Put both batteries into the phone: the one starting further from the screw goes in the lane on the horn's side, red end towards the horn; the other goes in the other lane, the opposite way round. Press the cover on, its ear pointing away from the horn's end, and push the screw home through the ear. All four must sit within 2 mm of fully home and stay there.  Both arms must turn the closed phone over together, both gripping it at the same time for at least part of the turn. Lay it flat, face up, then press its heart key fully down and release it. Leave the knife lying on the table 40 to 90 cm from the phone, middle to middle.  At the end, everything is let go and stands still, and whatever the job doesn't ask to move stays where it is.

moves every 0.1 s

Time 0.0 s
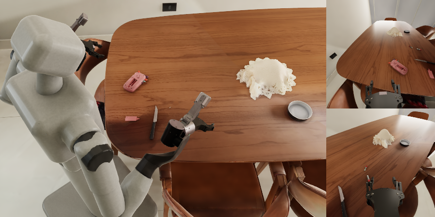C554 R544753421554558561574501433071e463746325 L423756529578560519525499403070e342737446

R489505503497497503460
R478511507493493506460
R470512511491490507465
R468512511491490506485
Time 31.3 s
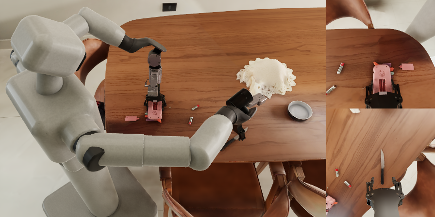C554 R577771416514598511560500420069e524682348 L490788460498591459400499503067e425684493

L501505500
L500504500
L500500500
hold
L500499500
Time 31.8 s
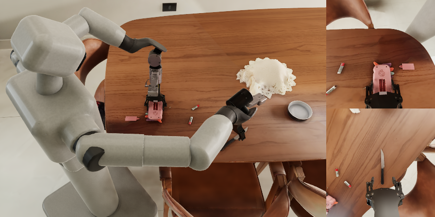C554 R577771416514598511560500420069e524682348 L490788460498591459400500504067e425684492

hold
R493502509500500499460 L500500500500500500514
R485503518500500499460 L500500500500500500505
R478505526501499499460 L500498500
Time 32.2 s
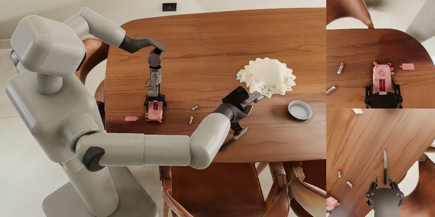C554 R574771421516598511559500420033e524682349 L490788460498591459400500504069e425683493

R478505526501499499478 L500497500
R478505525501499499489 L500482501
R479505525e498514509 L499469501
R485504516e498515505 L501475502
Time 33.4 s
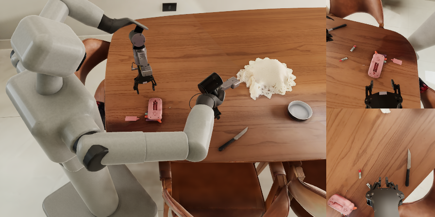C554 R556775443519597514560500420017e521693360 L478769476511592463405499470070e401669503

R485504517e495514509 L484488521501487500500
R486503516501500499500e494517509 L485487521501487500500
R483505518 L481486523501486500500
R484504517 L485488521501488500500e468501504
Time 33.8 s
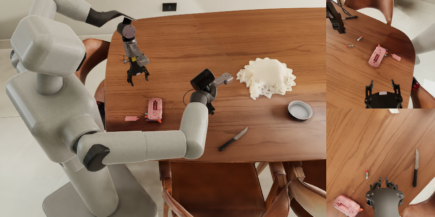C554 R550776449520597515560500420017e519697364 L471764485517593467412499452070e389666505

R485504517 L485488520501487500500e468503502
R485504518501500499500 L482486522500485500500
R485504516e493512510 L485487520500488500500
R487504514e492513510 L486488519501489500500
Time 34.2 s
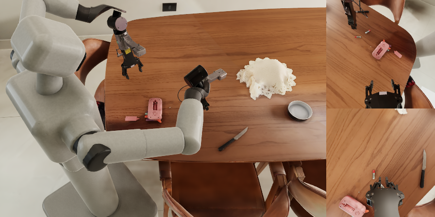C554 R546777456521596516560500420017e517699369 L464760493522593472422499437070e377666506

R486505514 L486489517501489500500
R487504514501500500500 L487490517501489500500
R492503510 L490492513501492500500
R494506507 L492493511500493500500
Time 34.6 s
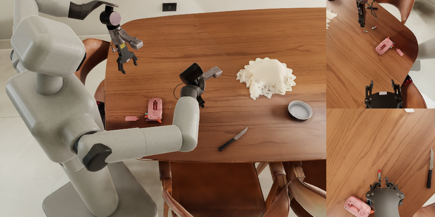C554 R541778460521596517560501420017e515702372 L459756499525594476432500427070e369666505

R495507505 L494494509500494500500
R495508504 L494495507500495500500
R497507503 L495496505500497500500e490505499
R497506503 L496497505500497500500
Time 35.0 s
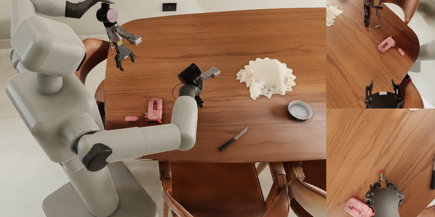C554 R540780462521596517560501420017e514702374 L457754502526594478436500423070e365667504

R498505502500500499500 L498498504
R497505502 L497498503500498500500
R497505502 L497497504500497500500
R496505503 L498497504
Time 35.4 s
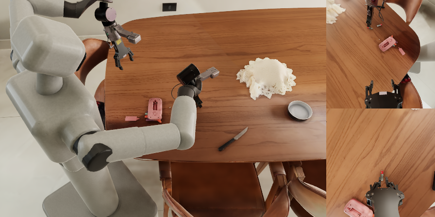C554 R540781463522596517560500420017e513703375 L456754504527594479439499421070e364668504

R498503502 L499497503
R499502501 L500498501
hold
hold
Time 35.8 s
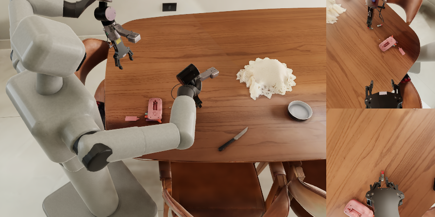C554 R539782463522596517560500420017e513703375 L456753504527594479439499421070e363668504

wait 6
R499503500
R499506500
R499508499500501500500
R500508499
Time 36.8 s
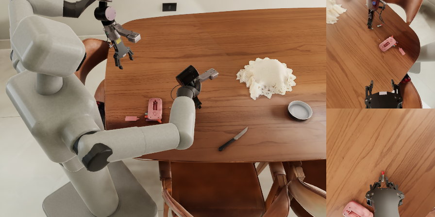C554 R539784463522596517560500420017e512704376 L456753504527594479439499421070e363668504

R499508500500502500500
R499508500
R499505500
R500505500
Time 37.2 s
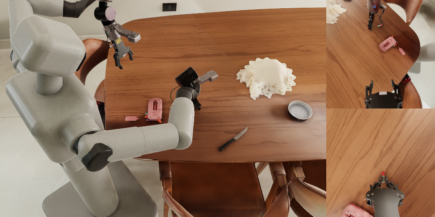C554 R539787463523596516558500419017e511705376 L456753504527594479439499421070e363668504

R500506500
R500506499
R500506500
R500506500
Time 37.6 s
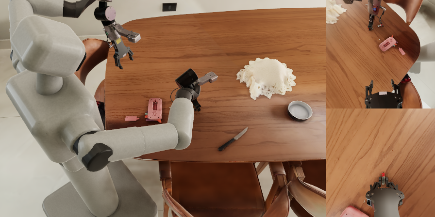C554 R539789463523596516558500419017e511706377 L456753504527594479439499421070e363668504

R500504500
R500502499
R500500500
hold
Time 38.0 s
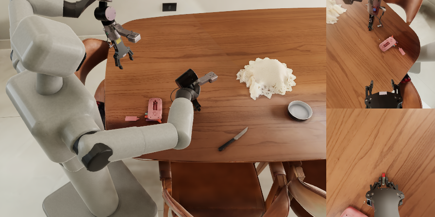C554 R539789464523596517558500419016e510706377 L456753504527594479439499421070e363668504

hold
hold
hold
R500500500500500500483
R500500500500500500483
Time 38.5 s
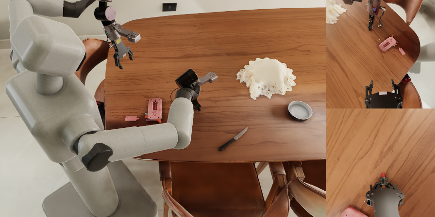C554 R539789464523596516558500419010e511706377 L456753504527594479439499421070e363668504

R500500500500500500491
R500500500500500500491
R500500500500500500491
R500485500
R499470500
R488466502501493499491
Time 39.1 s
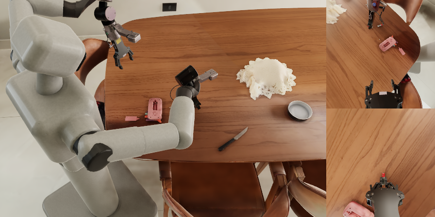C554 R538783463522596516560500420009e512704376 L456753504527594479439499421070e363668504

R475471502501485499491
R466485501501482500491
R466495500501481500491
R479500500500489500491
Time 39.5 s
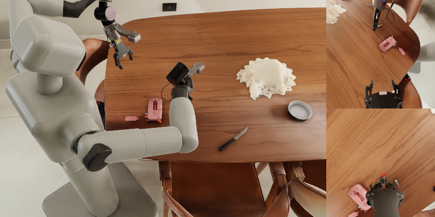C554 R525777464518596522577500436009e515702371 L456753504527594479439499421070e363668504

R478501499500489500491
R470501499500484500491
R462501499500481500491
R463501499500481499491
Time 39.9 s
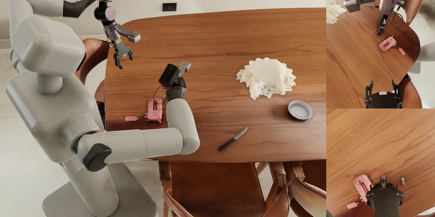C554 R513778464513596525589500454010e515703370 L456753504527594479439499421070e363668504

R478501500500489500491
R478501499500489500491
R472501500500485500491
R476501500500489500491
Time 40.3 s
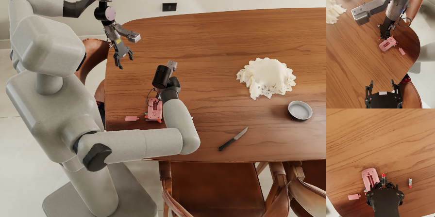C554 R503778463508596527596500471010e515703370 L456753504527594479439499421070e363668504

R481500500500491500491
R481500500500489500491e502491503
R479500500500489500491e503489505
R487499500501492499491
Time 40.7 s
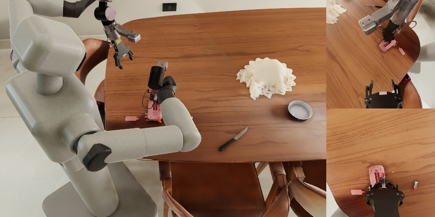C554 R495779463504596528599500484010e516700371 L456753504527594479439499421070e363668504

R488499501501494499491
R490499500500495500491
R491499500500495500491e502488506
R493499501500496499491e502485506
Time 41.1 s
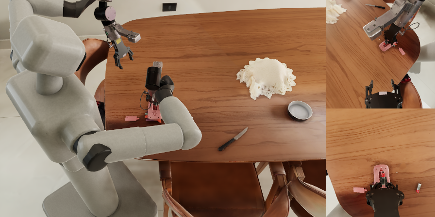C554 R491779463502596528600500491010e516699372 L456753504527594479439499421070e363668504

R494498501500496499491
R492499501500496500491
R493499501500496500491
R496499501e501492503
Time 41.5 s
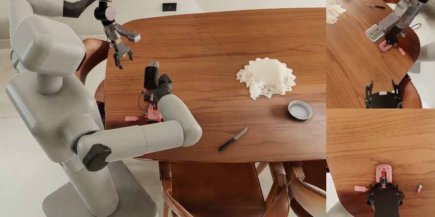C554 R489779463500596527600501496010e516697373 L456753504527594479439499421070e363668504

Re502492502
hold
hold
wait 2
R499502500
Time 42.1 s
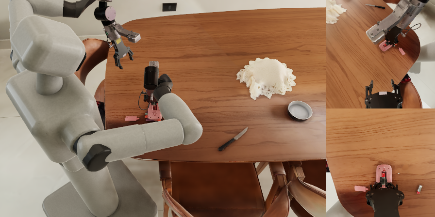C554 R489779463501596528600500497010e516695374 L456753504527594479439499421070e363668504

R499505498
R500507497501499499491
R500509497
R500509497e500496502
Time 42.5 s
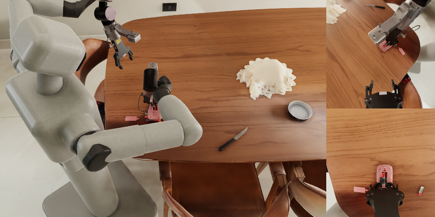C554 R488781463501596529600500497010e516696373 L456753504527594479439499421070e363668504

R501508498e500494504
R503505499
R503504500
R501503500
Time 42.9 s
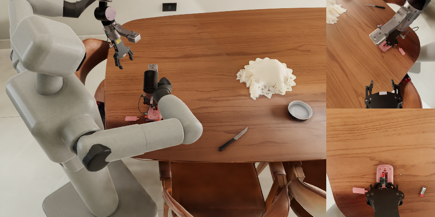C554 R488783463501596529600500498010e516695374 L456753504527594479439499421070e363668504

R501502500
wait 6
R500500500500500500514
R500500500500500500507
R504489498499501500505
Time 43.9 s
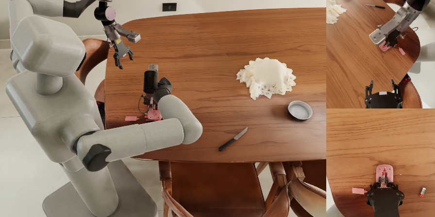C554 R489783462501596528600500497017e516694374 L456753504527594479439499421070e363668504

R508479496
R522481494499504500500
R533491490498506500500
R535497489497506500500e506487490
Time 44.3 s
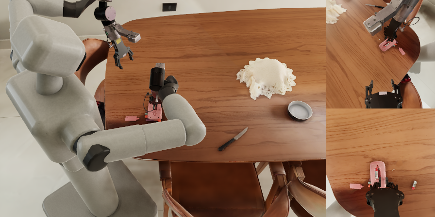C554 R497778459502597525600500492017e519691370 L456753504527594479439499421070e363668504

R534498489497506500500e506486492
R536498488497506499500
R534499487497506500500
R533500488497506500500
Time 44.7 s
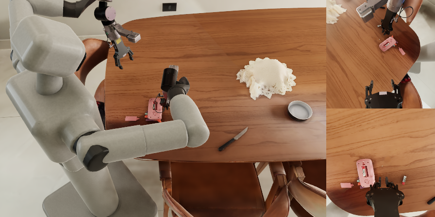C554 R510778454503598521599500484017e520687367 L456753504527594479439499421070e363668504

R536500487497506500500
R534499488497506500500
R533500488498506500500e502487497
R528500490498505500500e502486499
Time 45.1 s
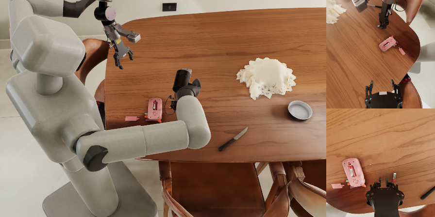C554 R522779450504598517597501477017e521685365 L456753504527594479439499421070e363668504

R528499490498505499500
R520499493498504500500
R515500494
R511502497e500491504
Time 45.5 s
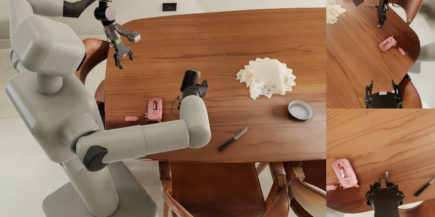C554 R529779447504599515596500473017e521683365 L456753504527594479439499421070e363668504

R508505497499501500500e499490505
R508504497
R506504499500501500500
R506504499
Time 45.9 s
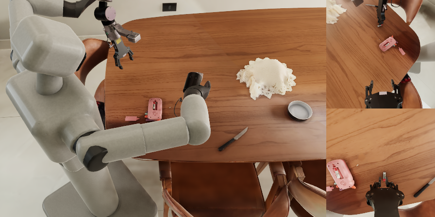C554 R532781446504599514596500471017e521681366 L456753504527594479439499421070e363668504

R505506498499502500500e499495505
R504505498e498493506
R504501499
R503499500
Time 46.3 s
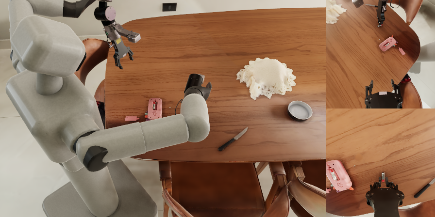C554 R533783445504599513595500470017e521680368 L456753504527594479439499421070e363668504

hold
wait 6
R500503500500499500500
R500506500
R499508499500498501500
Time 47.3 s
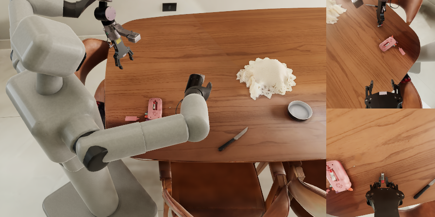C554 R533784446504599514596500471017e521680368 L456753504527594479439499421070e363668504

R499509499
R500509499500499500500
R499508499e498497506
R499508499e498496507
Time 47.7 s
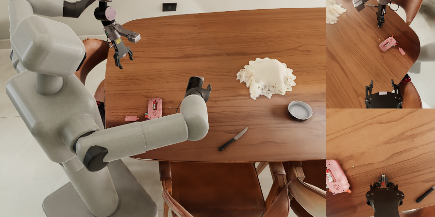C554 R533787446504599514596500473017e520681369 L456753504527594479439499421070e363668504

R501507500
R501506500
R499507499
R499508499
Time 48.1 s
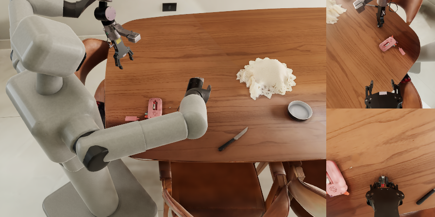C554 R533789446504599514596500473017e520681371 L456753504527594479439499421070e363668504

R499505499
R499503499
R499502499
R499502499
R499502499
R499502499
R500500500
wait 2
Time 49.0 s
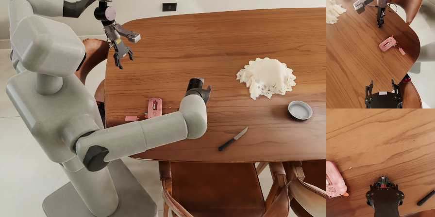C554 R534790446504599514596500473016e520682371 L456753504527594479439499421070e363668504

hold
R500500499500500500483
R500500500500500500483
R500500500500500500491
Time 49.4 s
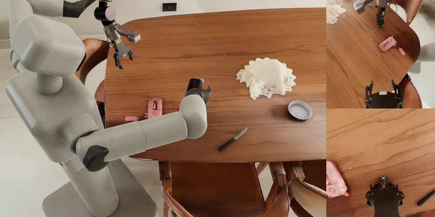C554 R534790446504599514596500473009e520681371 L456753504527594479439499421070e363668504

R500500500500500500491
R500500500500500500491
R500487500
R500474500
R489467508501498500491
R476468514501496499491
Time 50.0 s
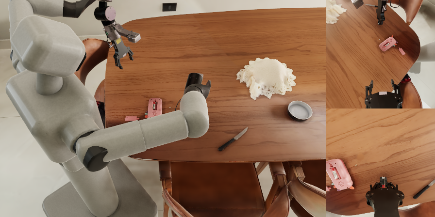C554 R531781447504599513597500474009e520677370 L456753504527594479439499421070e363668504

R467481517501494500491
R465493518501493500491
R467500515500494500491
R467501516500494500491
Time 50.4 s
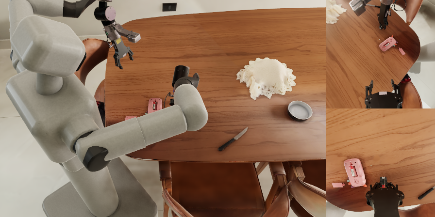C554 R518778453503599514598499482009e518675374 L456753504527594479439499421070e363668504

R466501516500494500491
R466501516500495501491
R467501515500495501491
R471501514501495500491e491498517
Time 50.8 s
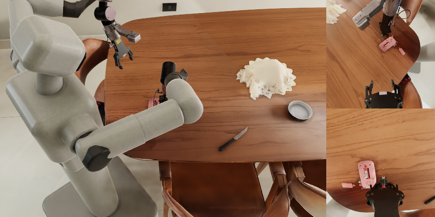C554 R505779459502599514599500490009e515676381 L456753504527594479439499421070e363668504

R475501513501496500491e491498515
R480500509500496500491
R489500506
R491500505
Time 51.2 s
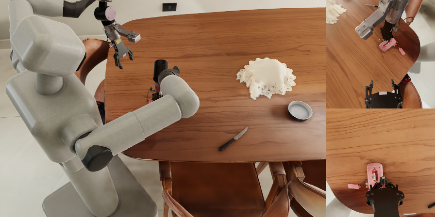C554 R498779462501599514600500494009e513675385 L456753504527594479439499421070e363668504

R490500505500499500491
R489500506
R492500505500499500491
R493500504500499500491
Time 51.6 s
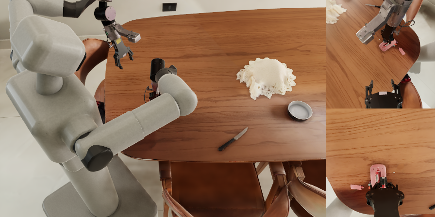C554 R495779464501599514600500496009e511676387 L456753504527594479439499421070e363668504

R492499504
R492500504500499500491
R493500504
R496500502e501505499
